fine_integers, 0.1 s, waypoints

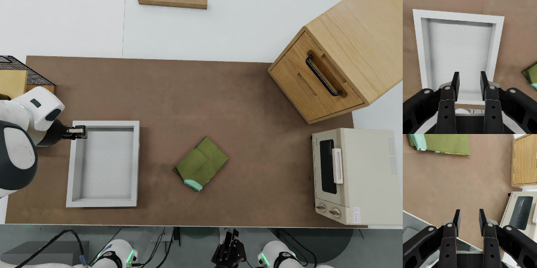R 212 -109 202, 64 -31 -70, 45 -59 68, 32. L 540 378 319, 1 -1 -100, 9 -100 1, 32. Camera 478 23 897, 12 -3 -99, 1 -100 3
21152,-10855,20242,22740,9316,6893,3211,53982,37775,31889,31302,1348,171,3246

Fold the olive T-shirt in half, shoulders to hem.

20946,-10222,20020,22814,9688,6795,3175,54013,37804,31953,31269,1314,171,3233
